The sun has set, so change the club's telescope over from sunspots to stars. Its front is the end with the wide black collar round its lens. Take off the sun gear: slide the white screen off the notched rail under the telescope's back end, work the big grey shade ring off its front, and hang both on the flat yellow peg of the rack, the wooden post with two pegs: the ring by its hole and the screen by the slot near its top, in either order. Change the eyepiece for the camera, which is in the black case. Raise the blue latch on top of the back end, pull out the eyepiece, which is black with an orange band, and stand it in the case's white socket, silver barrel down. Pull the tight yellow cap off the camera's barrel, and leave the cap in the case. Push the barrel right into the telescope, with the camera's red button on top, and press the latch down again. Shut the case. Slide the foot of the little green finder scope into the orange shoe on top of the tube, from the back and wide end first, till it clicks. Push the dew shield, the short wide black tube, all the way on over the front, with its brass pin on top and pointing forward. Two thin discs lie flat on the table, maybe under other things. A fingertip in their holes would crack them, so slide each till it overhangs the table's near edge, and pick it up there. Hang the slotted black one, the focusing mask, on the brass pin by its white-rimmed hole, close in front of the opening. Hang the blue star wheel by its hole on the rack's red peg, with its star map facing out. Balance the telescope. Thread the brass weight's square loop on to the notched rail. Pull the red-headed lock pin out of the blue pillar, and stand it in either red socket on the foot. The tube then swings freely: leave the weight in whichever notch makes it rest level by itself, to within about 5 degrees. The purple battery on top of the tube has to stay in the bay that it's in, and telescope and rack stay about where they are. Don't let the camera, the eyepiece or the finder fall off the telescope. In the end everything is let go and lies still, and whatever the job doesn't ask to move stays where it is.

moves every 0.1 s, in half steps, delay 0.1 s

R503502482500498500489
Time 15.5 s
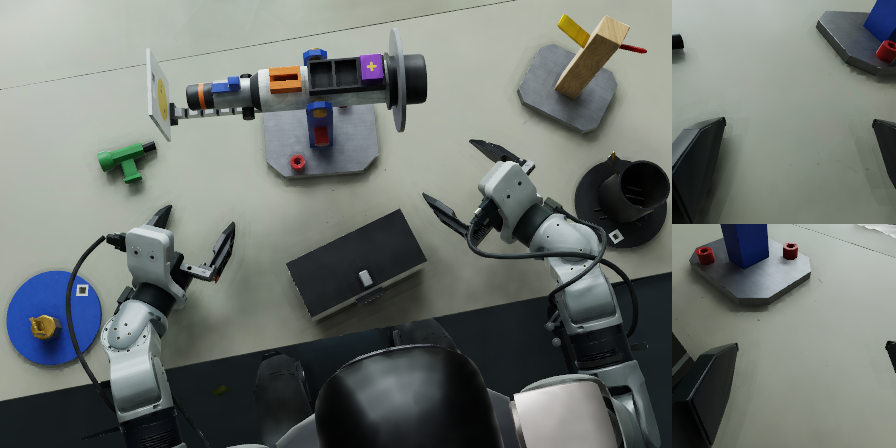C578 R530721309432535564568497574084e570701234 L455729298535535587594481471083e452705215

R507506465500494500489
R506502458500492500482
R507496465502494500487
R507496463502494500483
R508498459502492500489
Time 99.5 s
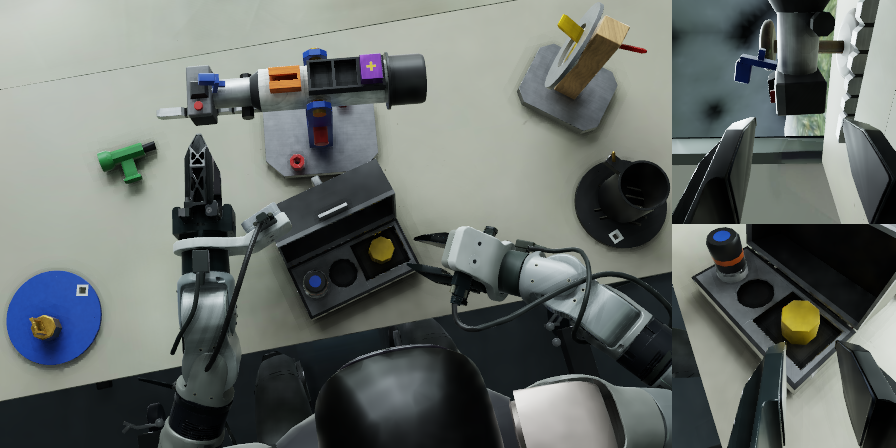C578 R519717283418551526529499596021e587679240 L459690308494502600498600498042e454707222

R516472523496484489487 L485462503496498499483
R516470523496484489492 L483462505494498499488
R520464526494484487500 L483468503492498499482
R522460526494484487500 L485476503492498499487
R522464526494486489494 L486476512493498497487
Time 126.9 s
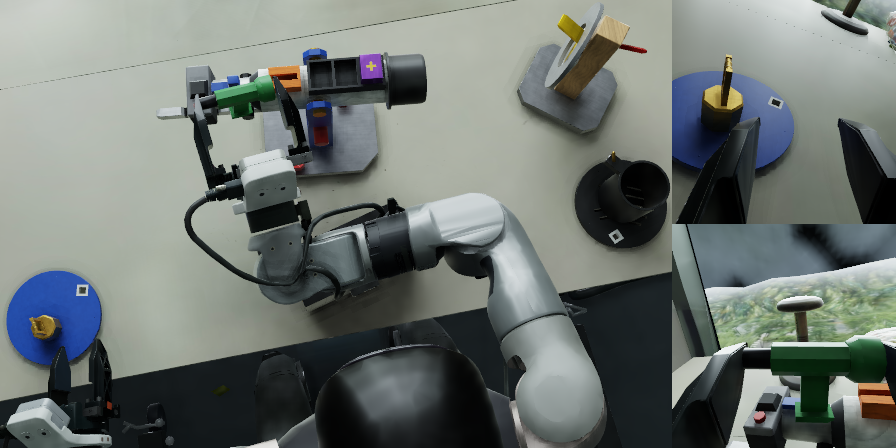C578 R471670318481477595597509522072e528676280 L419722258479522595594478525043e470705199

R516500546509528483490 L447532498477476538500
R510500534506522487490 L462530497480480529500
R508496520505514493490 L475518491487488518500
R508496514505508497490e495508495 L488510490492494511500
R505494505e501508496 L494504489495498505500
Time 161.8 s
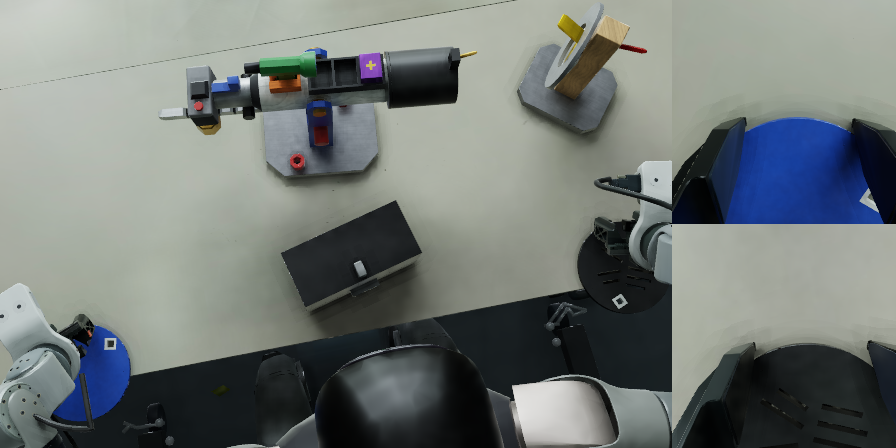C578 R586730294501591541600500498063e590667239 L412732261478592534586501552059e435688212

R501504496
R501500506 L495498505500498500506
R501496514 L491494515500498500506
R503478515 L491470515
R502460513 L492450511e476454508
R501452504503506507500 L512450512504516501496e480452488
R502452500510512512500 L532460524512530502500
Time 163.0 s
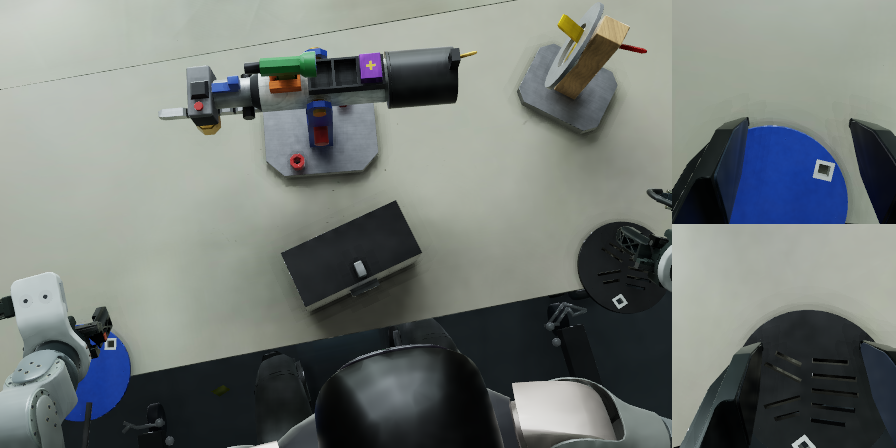C578 R589722286491585553594525475051e587672224 L422723267491586551599503513054e434679205

R516476468529530528494 L552476536527560519494
R514476466529530528492 L551474530526562523494
R514478466529528528494e460526444 L554474528528564526500
R513480464529528528491e457526449 L554474524528566526495
R514484460527528527494 L557474523530566526500
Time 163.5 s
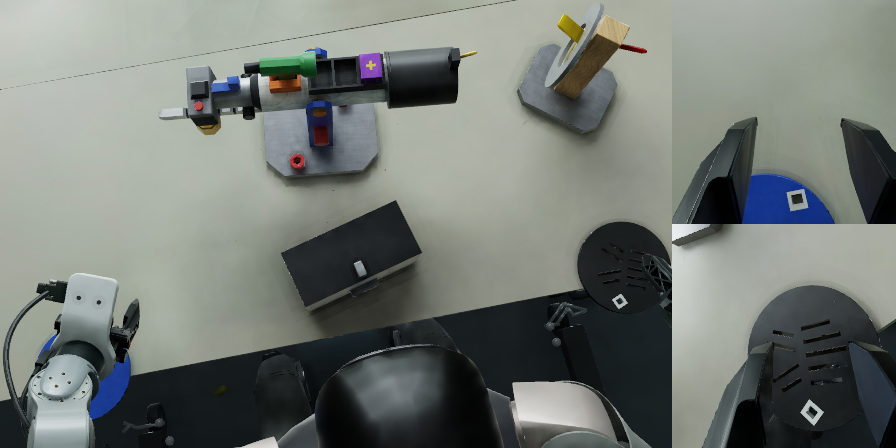C578 R592720277488568572576553462038e579677209 L433719272507575566594517470045e436675199

R514488458527528527492 L556476518529564528494
R514490460527526527494 L558476515529562528500
R512498457529528530494 L557476511531560530495
R511504453532530534500 L555478508531558528500
R507518452535534539500 L556478506533558531500
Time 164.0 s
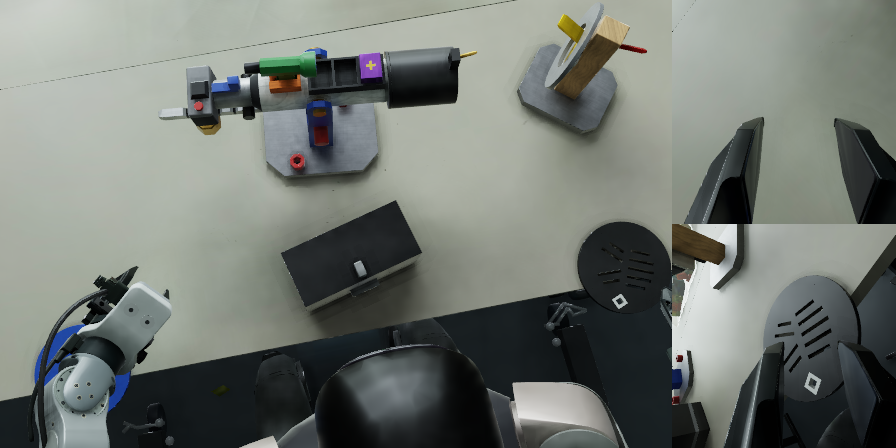C578 R594719268492548588550578462027e569683202 L444714276527562574566544439037e437675198

R500530455539534542500 L556478504535558531500
R490538466545534545500 L559478501539560532500
R485544473546534545500 L559478499539560530500
R480540486542528538500 L558478496540556528493
R479534494535522531500 L556478496540554526493
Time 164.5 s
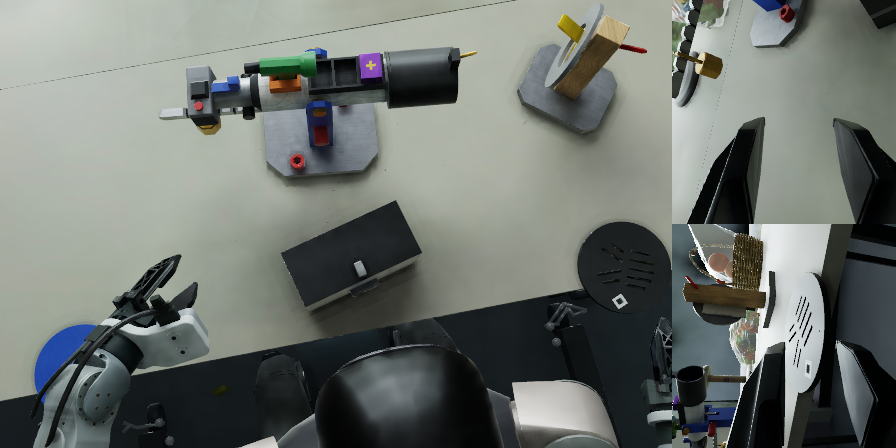C578 R592727262506513599511598486027e561691203 L455709278546549574524573436034e437678199

R482524499526516523500 L554480494542552526493
R484520499521512520500 L552480491542550524500e500530522
R490512498510506510500 L553480490545550523500
R493508497503502505500 L553478490547552521500
R495502495 L557478488549554521500
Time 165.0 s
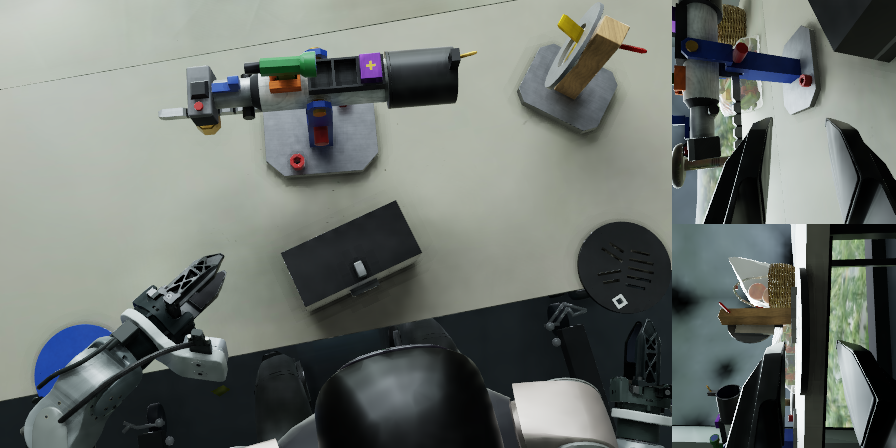C578 R590731263515500599498600501027e559697208 L466702279566534567488593465028e436684205

R494502497 L560476485551556520500
R494502497 L560474483554558516500
R494502497 L559476480556558515500
R496500497 L557476480557558513500
L555478480555558510500
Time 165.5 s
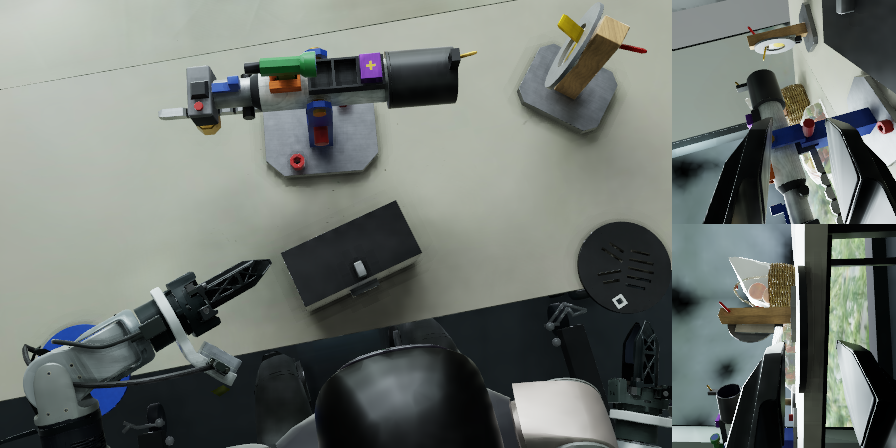C578 R589731262514500599498600501027e559697208 L478694278586518549473595513028e437692217

L546480482548550507500
L538486483538544505500
L527494487529532505500
L526494491524528504500
L518498493514516503500
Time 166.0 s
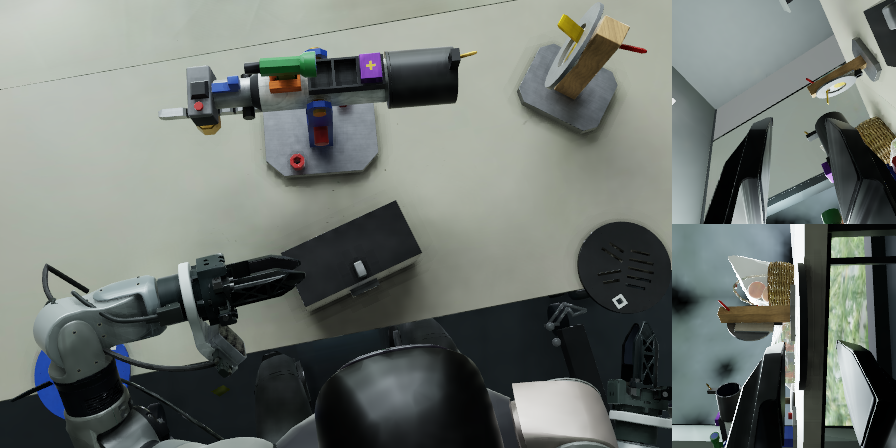C578 R589731262514500599498600500027e559696207 L487688276597508521482582554028e440696231

L511500496506508503500e495494503
L507500495e496496499
L507498497
L507498495
L505498497
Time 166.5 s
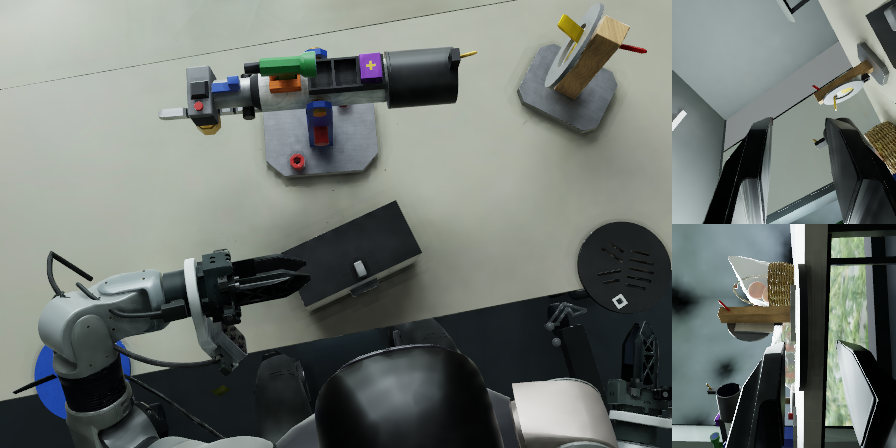C578 R589731262514500599498600500027e559696207 L488688276598508519482581556028e440695232

L505500497
hold
hold
hold
hold
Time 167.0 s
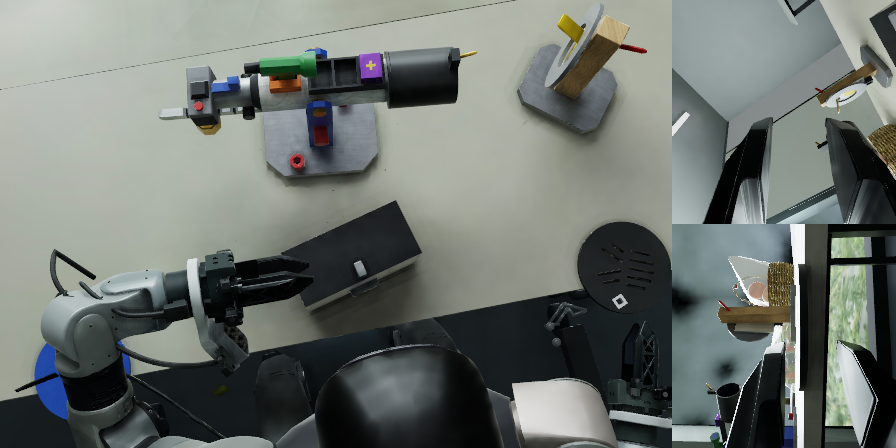C578 R589731262514500599498600500027e559697208 L489688276598508518483581556028e440696232

R503500515
R505500525
R507498530
R507496520
R507496518
R507494520
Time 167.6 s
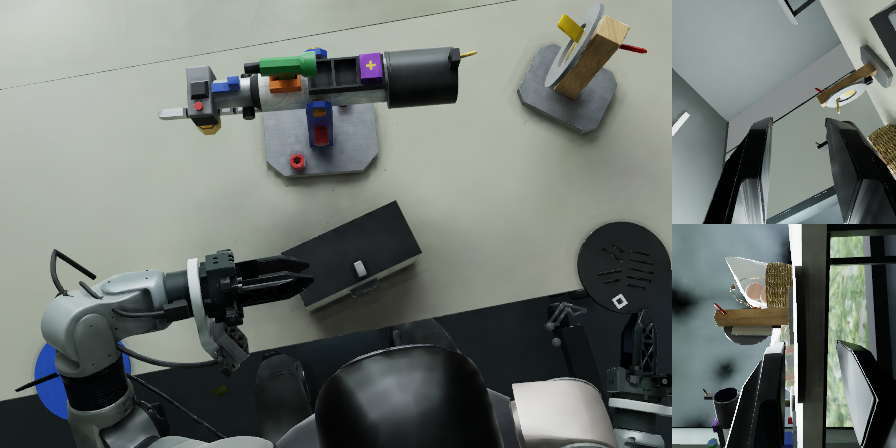C578 R589731266514501599497600500027e559698209 L489688276598509518483581556028e440696232

R506494521
R508494520
R507496518
R508496514
R506496511
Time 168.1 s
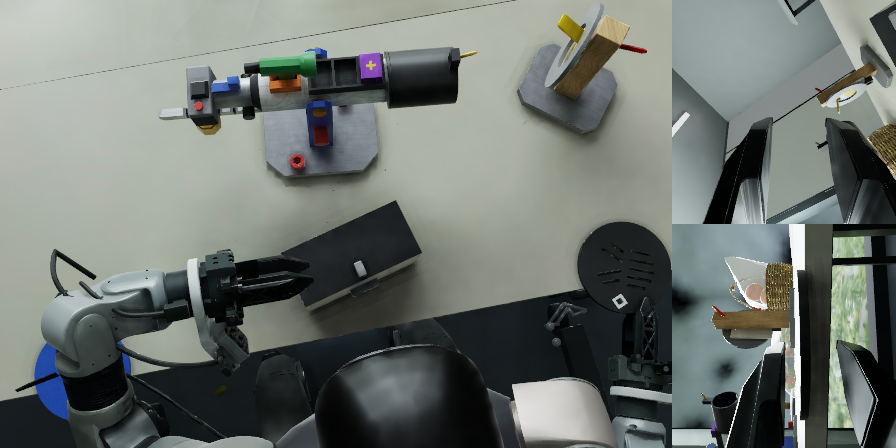C578 R590731270514501599497600500027e559698210 L489688276598509518483581556028e440696232

R504496509
R505496507
R503496505502502498473
R503496505502502498473
R503496505502500498488
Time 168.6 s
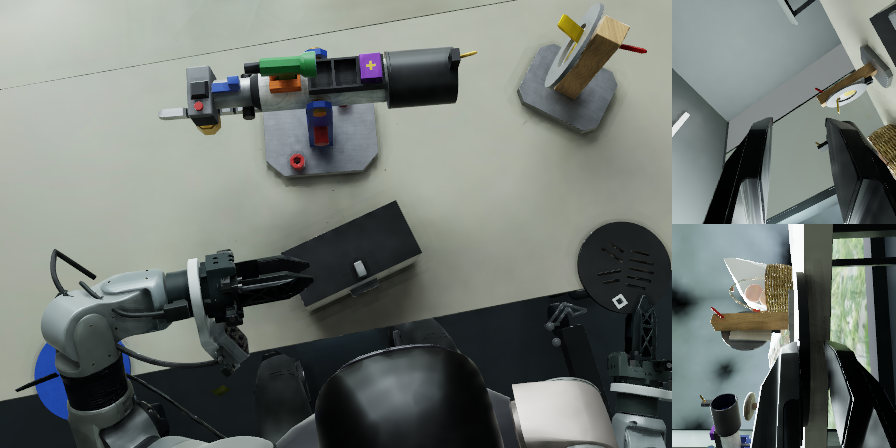C578 R590730270515499599498600501005e559699211 L489688276598509518483581556028e440696232

R504502503
R502502502
hold
hold
hold
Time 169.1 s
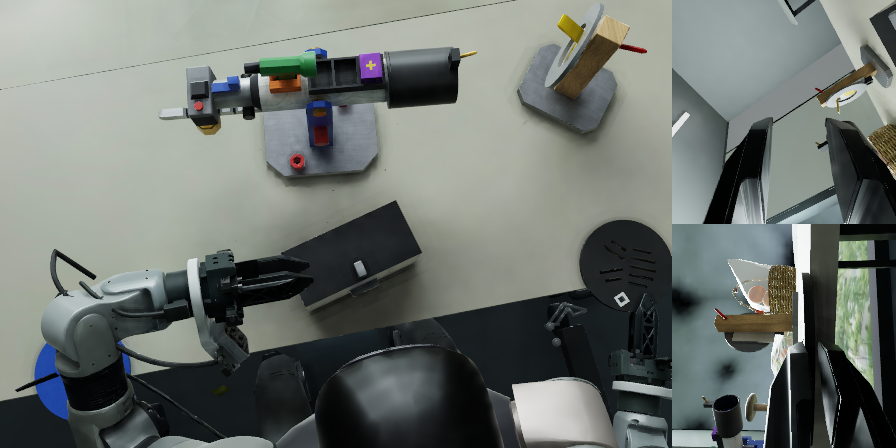C578 R591730271515499599498600501005e559698210 L489688276598509518483581556028e440696232

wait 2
R500480498 L510500502
R501460494 L520500504
R478440500505486495496 L516498501
R453424512512472488496 L508498499e486486489
R414424525520448481496 Le478478486
R385428529522432478496
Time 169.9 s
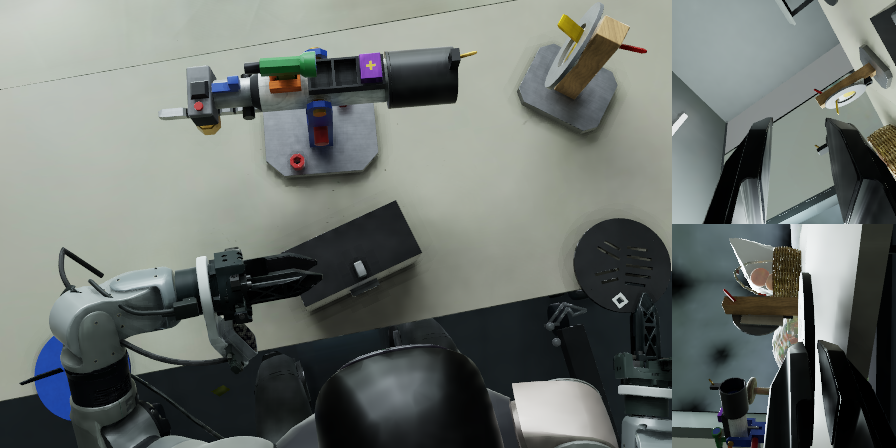C578 R584720271500497600505600503005e559695207 L491689276598510518481581556028e440695232

R368434530525422476496 L504494499
R365434526528422479496
R365434524530422483496 Le482478488
R366434522531420485496 Le478474486
R367434516532420490496
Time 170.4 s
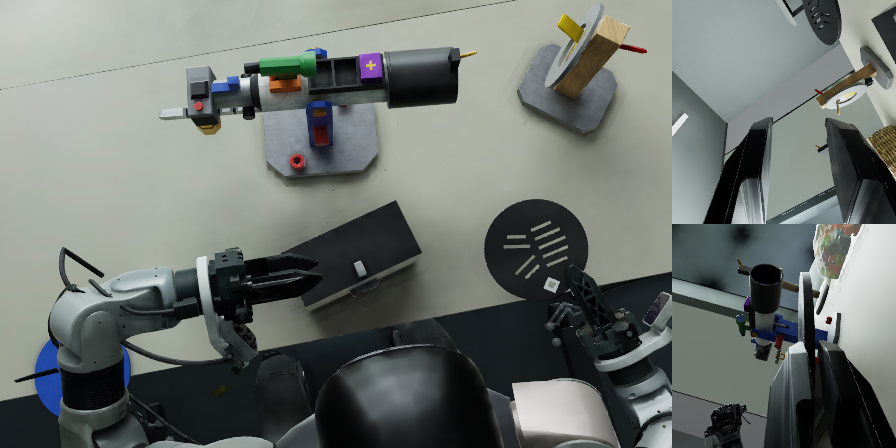C578 R557707278442485580514595528005e565694211 L491688276598510518481581556028e437693230

R368436512534420492496
R369436506531420496496
R371438502529420497496e542510601
R389448498521430498496e532506602 Le489484494
R405454495516438503496 Le489484494
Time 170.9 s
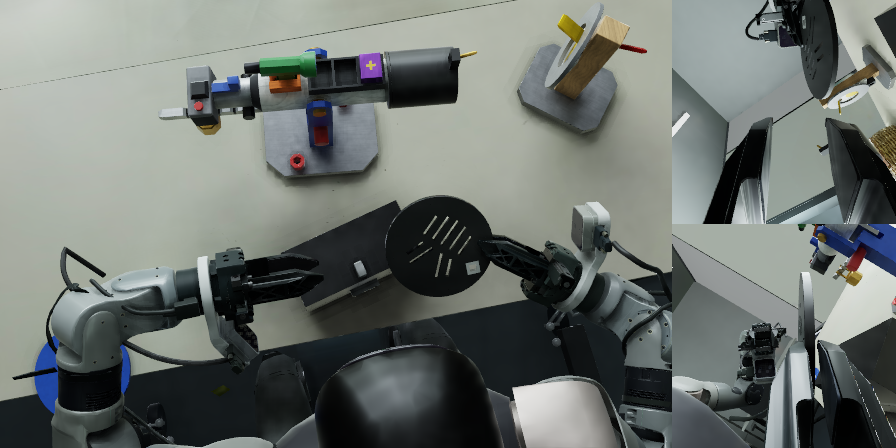C578 R532695282409478534499586552005e573697225 L491688276598508518483581556028e436691229

R428462495509452504496
R444470496506462503496
R469482494501478504496
R487488494501488504496
R497492495501494504496
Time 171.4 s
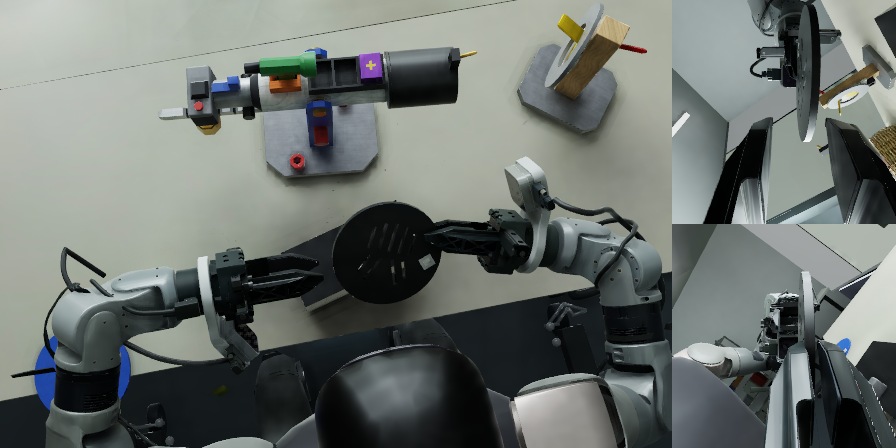C578 R519690282403478505484582555005e574698241 L491688276598508518483581556028e435689229

R499490496501496504496
R498490498
R498488498
R498490498
R498492498
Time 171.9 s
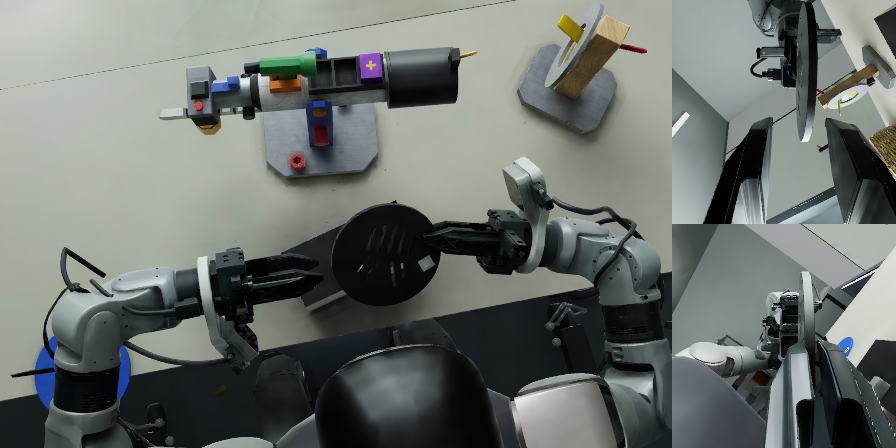C578 R519689282403477504483582555005e574698241 L491688276598508518483581556028e435689229

R500494498
hold
hold
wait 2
L512502502
L521502506
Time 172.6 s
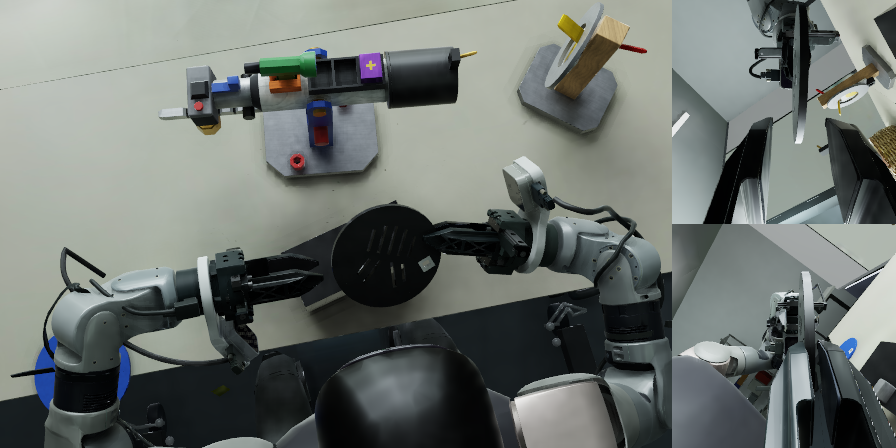C578 R519689282403476504482582555005e574697242 L492688276598508518483581556028e435689229

L527502507
L517502505
L515502505500500498500
L515500505
L517500505
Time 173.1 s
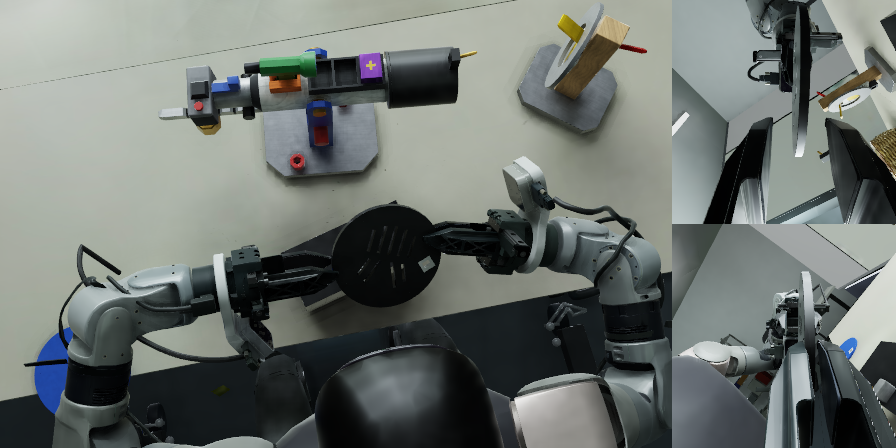C578 R519689282403476504482582555005e574697242 L496689277598508518483581556028e436691230

L517500505
L513500505
L512500502
L510500502
L508498501
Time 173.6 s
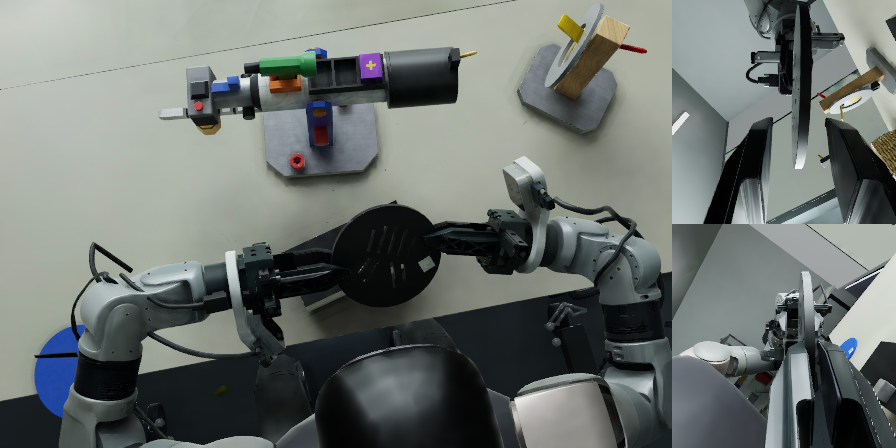C578 R519689282403476504482582555005e574697242 L498689278598508518483581556028e437692231

L506498503
L504498503500498500472
L502498500500498500472
L502498500500500498486
hold
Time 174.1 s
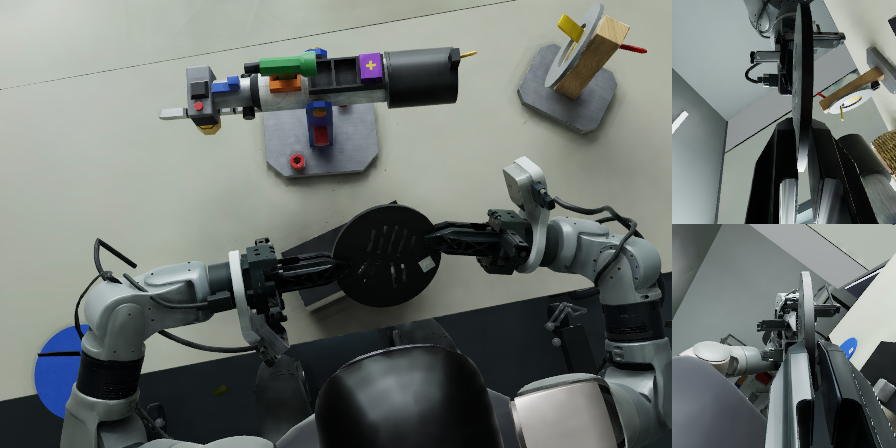C578 R519689282403476503482582555005e574697242 L499689278598508519483581556005e437692232

hold
hold
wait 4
R498500500500500500514
R498500500500500500514
R498502500500500500510
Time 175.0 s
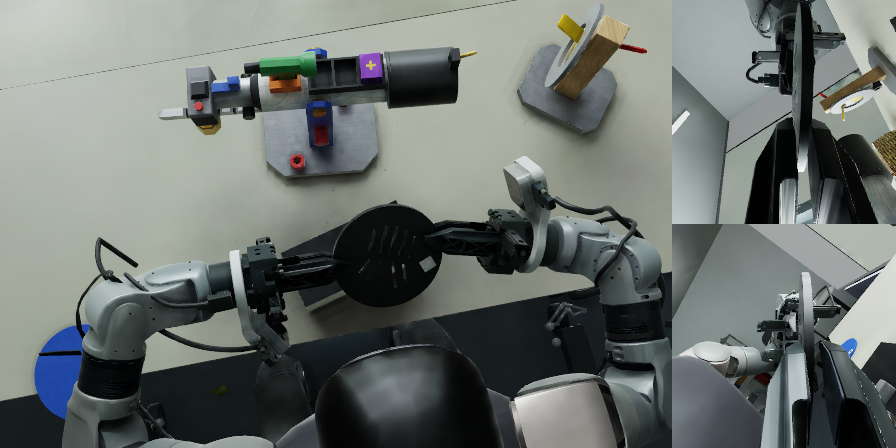C578 R519688282403476504481581555017e574697242 L499689278598507518484581556005e438692232

hold
hold
hold
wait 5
L503494515501492496496
L507488528504484491496
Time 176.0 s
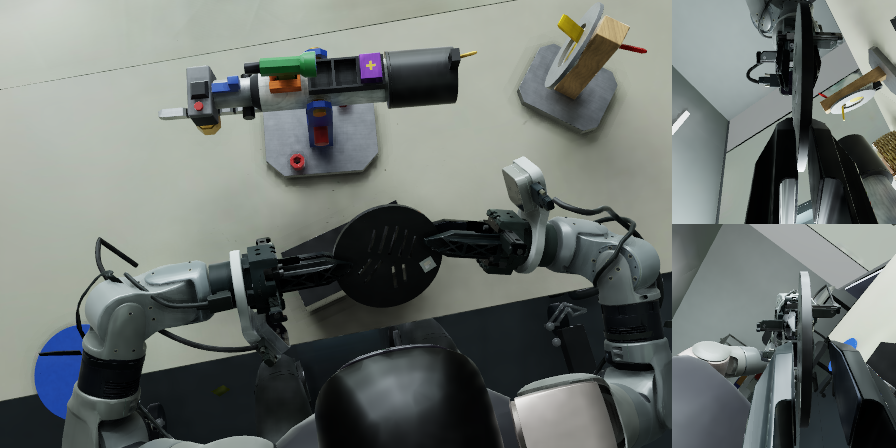C578 R519689282403476504482581555018e574698242 L499689279598507519483581556005e439694232

L514476547506474481496
L516472558507466475496
R514502501 L530460579507454465496
R527506499 L542454591505446460496
R545512498 L541454587503450464496
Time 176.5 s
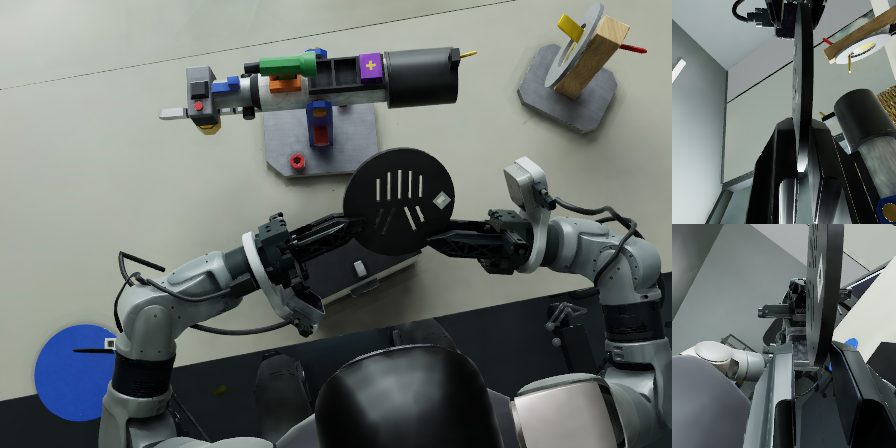C578 R521689282403475503481582555018e575697241 L504681293587484546486582555005e447701233

R557514500 L533462573499456471496
R549508509500518510500 L527474554498466479496
R537502517500534520500 L523478541499474484496
R514488525500550531500 L516488521501486494496
R496476532500560535500 L511494506
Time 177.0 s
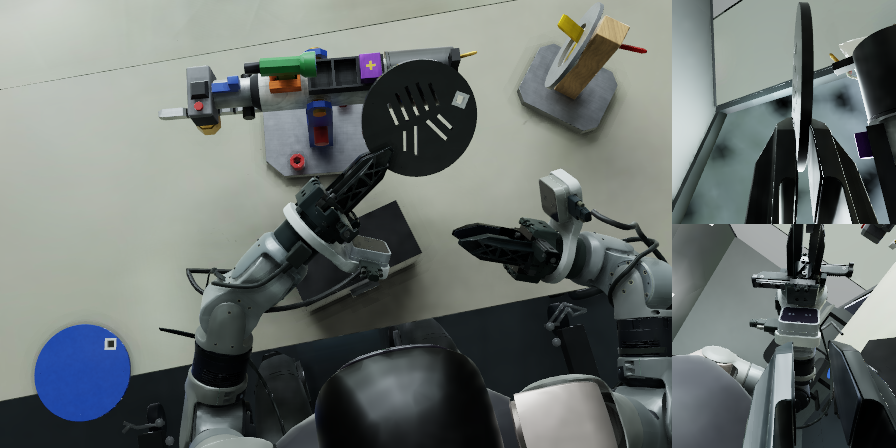C578 R529692283408466520482581556018e572698233 L509675305568471567487585551005e462708235

R488468532495564538506 L509500498
R488466532491564535506e419524430 L509500496
R488466532485562536505e412514435 L511498496
R488474520491538525500e450504460 L509498496e500500500
R493482507498514512500e489498484 L507498495e500500500
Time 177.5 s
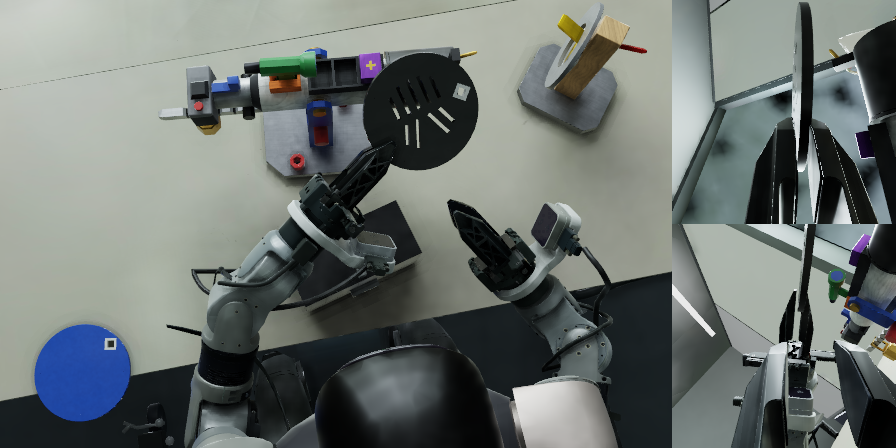C578 R525686290440448561486581557025e557704220 L509675306568472567485585551005e463709236

R488484510493522515500 L505498497
R490486508491520517500e462498477 L503496496e500500500
R491488502496512511500e483496485 Le500500500
R493496497e517494495 Le500500500
R493496495e517494497 Le500500500
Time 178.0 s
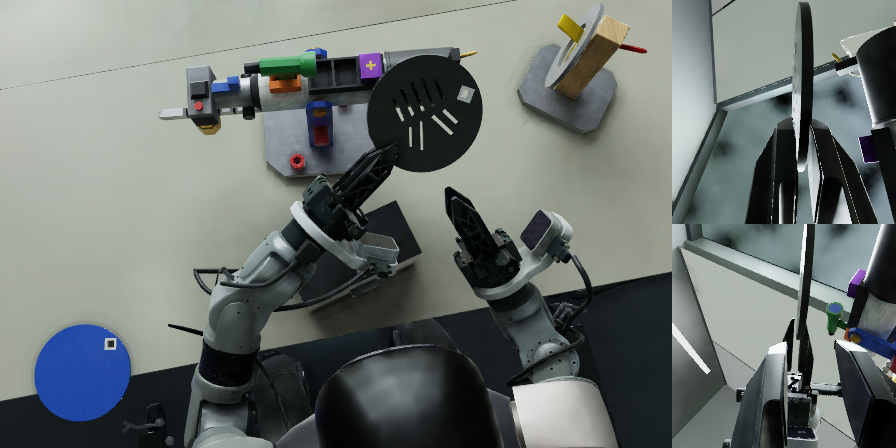C578 R525685292450446568488582556025e552704216 L510675305569471567486585551005e463709236

R495496495e517494497 Le500500500
R493492505491512515500
R493492507492512513500e482498488 Le500500500
R495494503497508507500e497498493 Le500500500
R494500499e522496500 Le500500500
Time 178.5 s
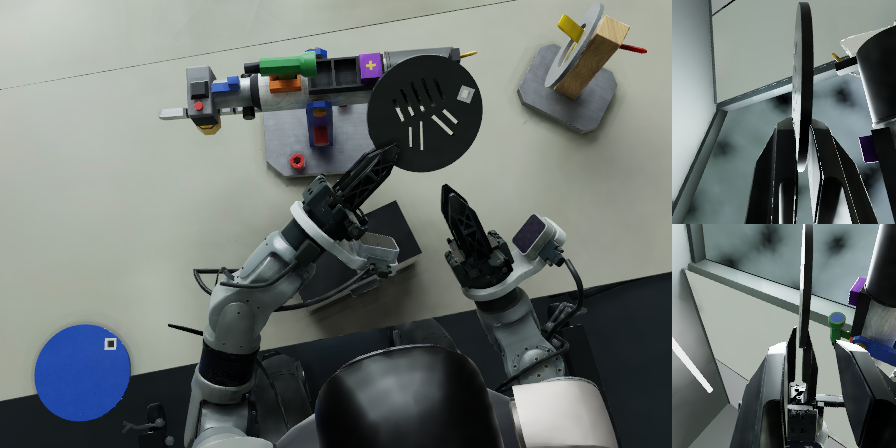C578 R524684292457446572485583554025e551703215 L510675305569471567486585551005e463709236

R496500497e522496500 Le500500500
R495494507494514513500
R495494507492514513500e481500490 Le500500500
R493494503495508505500e499498496 Le500500500
R493500497e524498502 Le500500500
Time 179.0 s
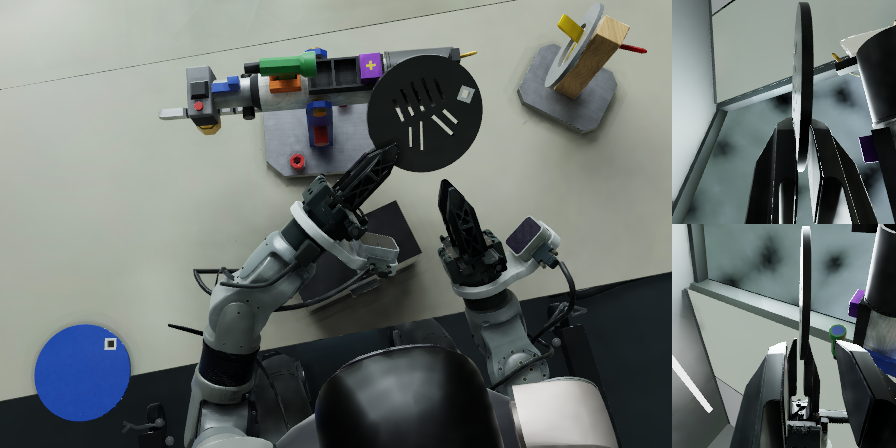C578 R524683294465446576484584552025e550703214 L510675305569471567486585551005e463709236

R493496503497506506500
R495498503497508506500e496500499 Le500500500
R496498501497504504500e504500501 Le500500500
R494500497e522498504 Le500500500
R494496501497506506500
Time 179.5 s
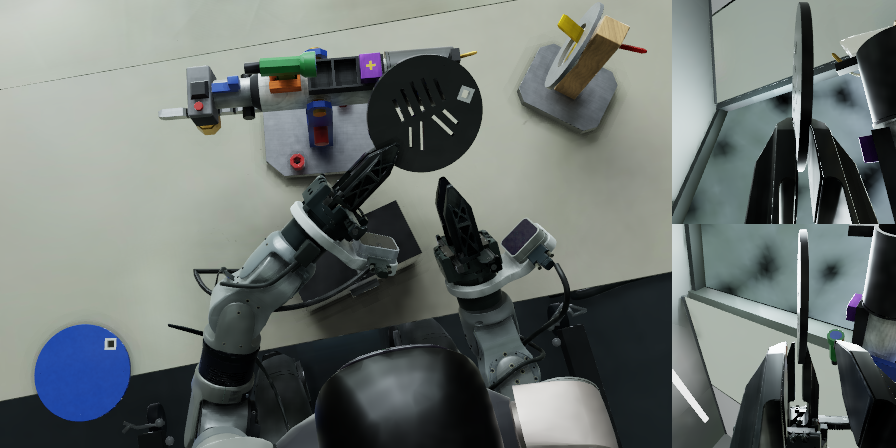C578 R523683294468447578484585551025e551703214 L510675305569471567486585551005e463709236

R495496503497508507500
R496496501497504504500
R494500497
R494498497
R494500497
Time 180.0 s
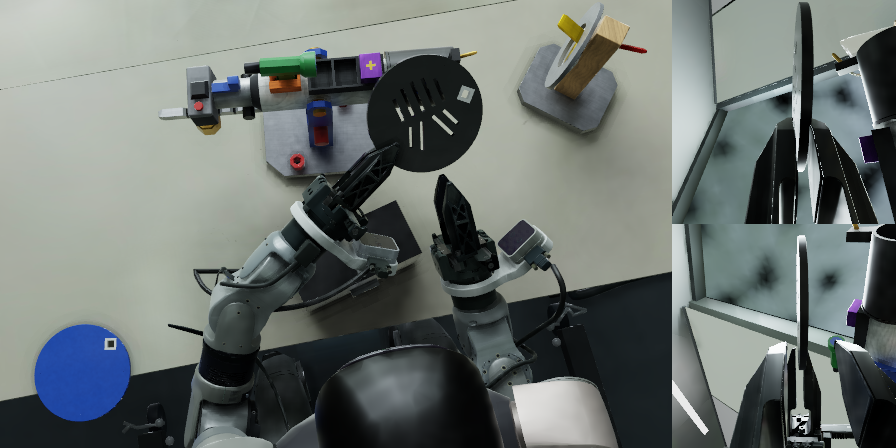C578 R523682295474447581483585550025e550703214 L510675305569471567486585551005e463709236

R494500497
hold
hold
hold
hold
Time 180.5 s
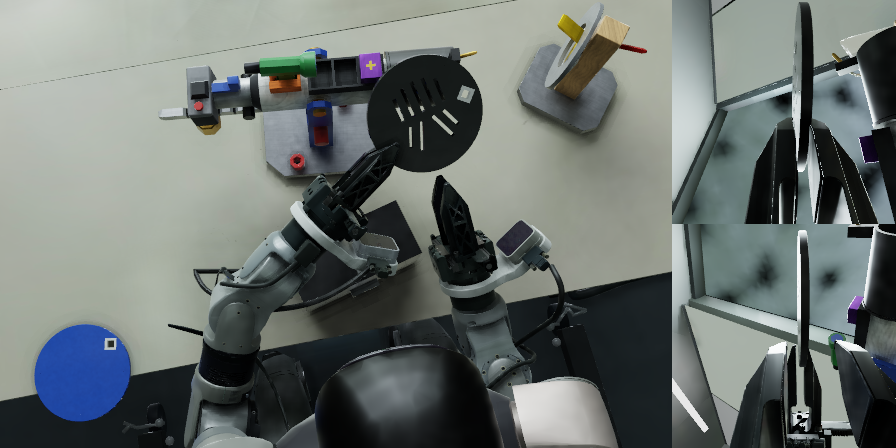C578 R522682295473447580483585550025e551703215 L510675305569471567486585551005e463709236

hold
Re506500503 Le500500500
R495492513
R495492513e505506515 Le500500500
R494484521
R492484523500502500500
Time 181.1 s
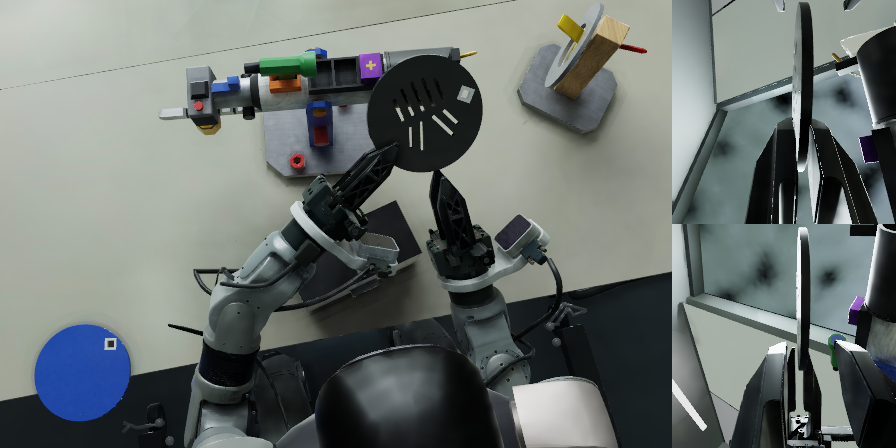C578 R521681296472447580484585550025e551704217 L510675305569471567486585551005e463709236

R491478529
R494486521
R496494511e503504515 Le500500500
R499496506
R499496504
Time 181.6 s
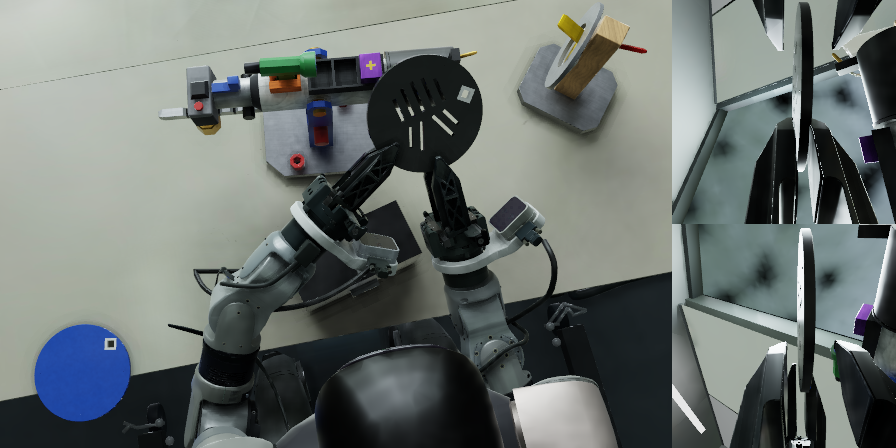C578 R520678300472447580484585550025e550706221 L510675305569471567486585551005e463709236

hold
R500498502502500502475
R500498502502500502475
R500498500502500502489
hold
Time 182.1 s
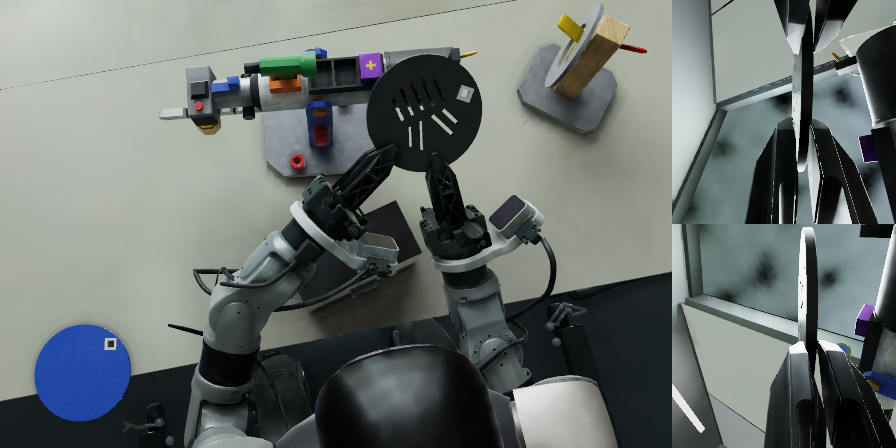C578 R520678301472447580484585551005e551706222 L510675305568471567486585551005e463709236

hold
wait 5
L500500500500500500514
L500500500500500500514
L500502500500500500511
L500502502
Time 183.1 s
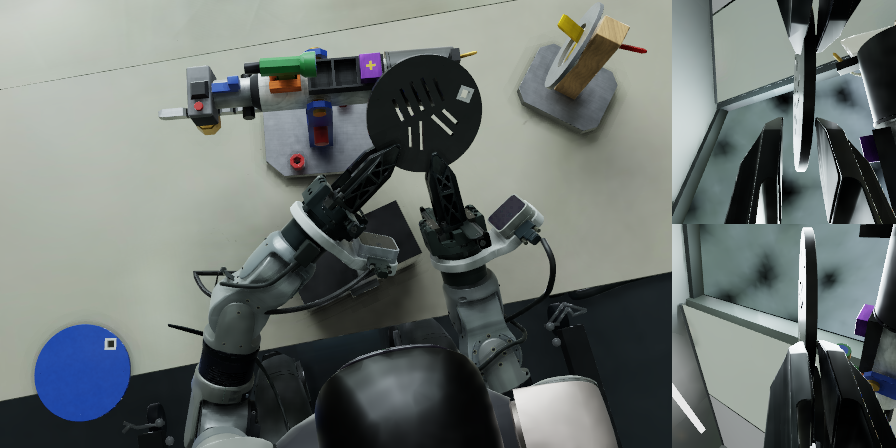C578 R520678301473447580484585551005e551706222 L510675305569471567486585551018e463709236

hold
hold
hold
hold
hold
hold
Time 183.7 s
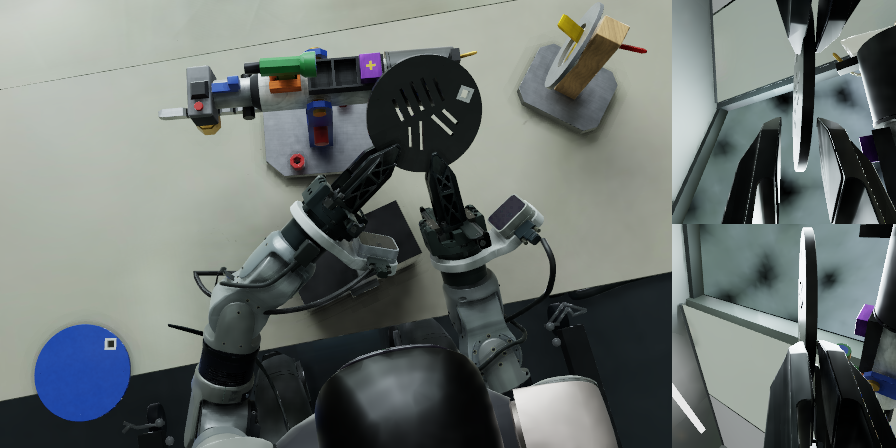C578 R520678301473447580484585551005e551706222 L510675305569471567486585551018e462709235

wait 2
L491502492
L483506483
L469508470
L461508460
R504498501501506492496 L448512454488502486500
R508496499503512484496 L436514449479504472500
